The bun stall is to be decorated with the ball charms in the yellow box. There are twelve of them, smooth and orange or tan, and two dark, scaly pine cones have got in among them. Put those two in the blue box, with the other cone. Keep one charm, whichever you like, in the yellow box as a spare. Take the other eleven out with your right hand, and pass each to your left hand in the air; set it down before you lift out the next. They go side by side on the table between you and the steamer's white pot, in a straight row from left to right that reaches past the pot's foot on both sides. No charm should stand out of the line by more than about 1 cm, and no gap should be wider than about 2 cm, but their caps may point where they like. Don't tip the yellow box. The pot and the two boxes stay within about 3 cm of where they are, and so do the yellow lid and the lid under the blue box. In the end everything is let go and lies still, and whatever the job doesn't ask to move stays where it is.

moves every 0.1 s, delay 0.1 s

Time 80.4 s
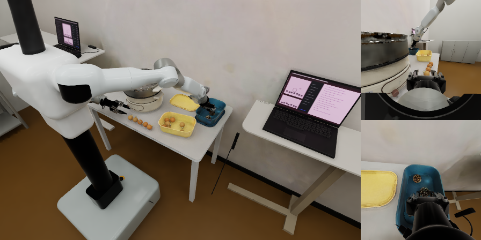C543 R560724507544582536581482444038e485601423 L409713494592531476475500403057e268653473

hold
R499501499500501500514
R498503498500502500514
R498500498500501500511
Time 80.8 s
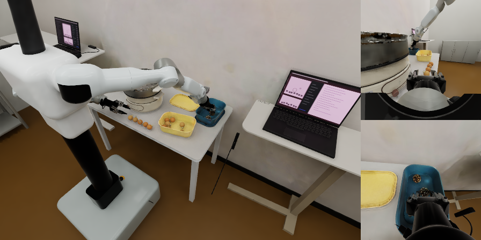C543 R560724506544582536580482442047e485601423 L409713494592531476475500403057e268653473

R498497499
R499484498
R500473498
R498462496
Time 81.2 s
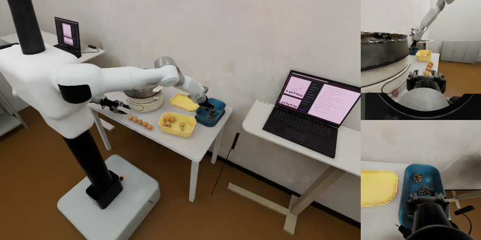C543 R558720506544583535580482443050e486596421 L409713494592531476475500403057e268653473

R495457494500500501500
R487464491498501503500
R483473489497501504500e508478477
R474488487496501507500e506486480
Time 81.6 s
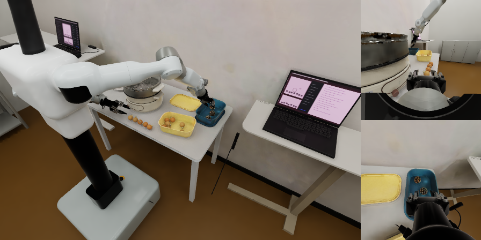C543 R552707502541585532580482443050e489585414 L409713494592531476475500403057e268653473

R471495485496502508500
R469499484496501508500
R469500485495501508500
R470500484495502507500
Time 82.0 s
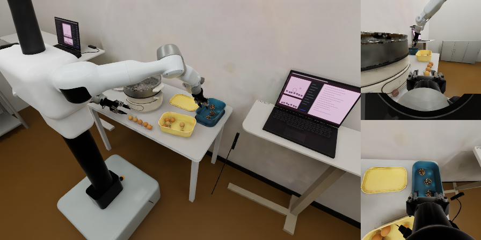C543 R540708495531592524581488442050e491581409 L409713494592531476475500403057e268653473

R469499486495501507500
R467500485495501508500
R469500485495502508500
R469500485495501508500e497487503
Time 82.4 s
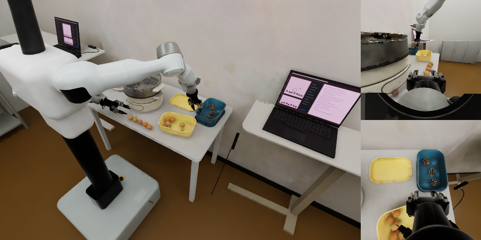C543 R526709488521596516580492441050e491578408 L409713494592531476475500403057e268653473

R470500485495501508500e496486505
R470500484494501507500
R472500486494501506500
R481500492497500504500
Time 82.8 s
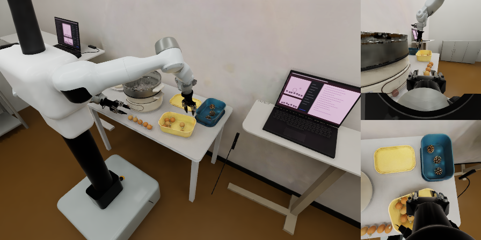C543 R514709482510599508580496440050e490575408 L409713494592531476475500403057e268653473

R486499494498500503500
R485500492497501504500e497492504
R486500491497501504500e497492506
R489499494498500502500
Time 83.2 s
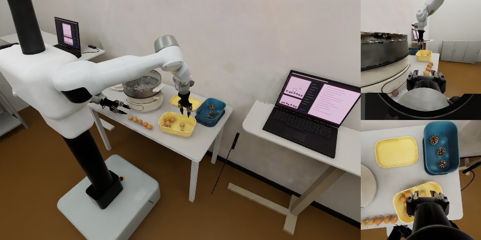C543 R507710479505600504579499439050e490573409 L409713494592531476475500403057e268653473

R493499497
R494500497499500501500
R494500497498500502500
R494499496
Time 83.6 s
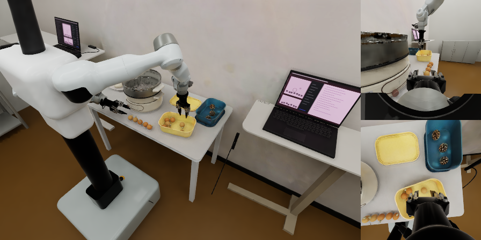C543 R504710477502600502579499439050e489572410 L409713494592531476475500403057e268653473

R495500497499500501500
R494500496e497494505
R496500496499500501500e497493505
R499499498
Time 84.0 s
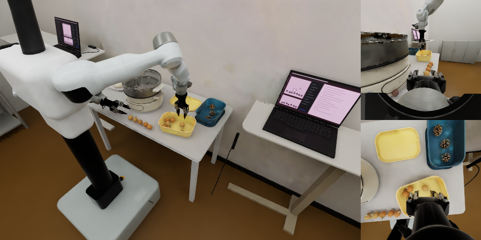C543 R502710476501600501579500439050e489571411 L409713494592531476475500403057e268653473

hold
hold
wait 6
R502513501 L501500500
R504526501 L502500500
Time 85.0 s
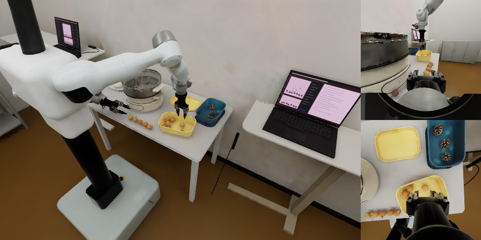C543 R502711477501600501579500439050e488572412 L409713494592531476475500403057e268653473

R502533498 L503499499
R499532497 L504498498
R498525499 L506497497500499500500
R499520499 L507497496
